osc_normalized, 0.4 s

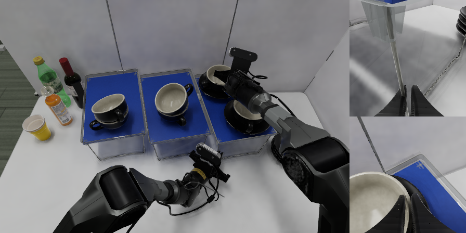R 587 -201 203, 79 -22 -57, -33 -94 -9, 6. L 369 -141 39, 73 -60 -34, -64 -77 0, 5. Camera 1 8 732, 61 0 -79, 0 -100 0

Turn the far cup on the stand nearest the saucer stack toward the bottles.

[-0.069, 0.040, 0.000, -0.001, 0.004, -0.417, 1.00, 0.000, 0.000, 0.000, 0.000, 0.000, 0.000, 1.00]
